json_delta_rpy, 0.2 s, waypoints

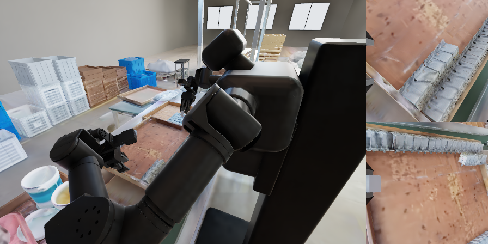R 355 -334 214, 0 69 -72, 97 -16 -16, 21. L 393 182 188, -10 -45 -89, -64 71 -29, 39. Camera -45 562 698, 36 -79 -50, -91 -41 0

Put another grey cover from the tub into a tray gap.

{"right": {"position": {"x": -6.5, "y": -63.1, "z": -30.0}, "rotation": {"roll": -15.3, "pitch": -1.1, "yaw": 2.1}, "grip": 0.00}, "left": {"position": {"x": 1.0, "y": 57.6, "z": -31.6}, "rotation": {"roll": 16.4, "pitch": -4.0, "yaw": 8.0}, "grip": 0.36}}
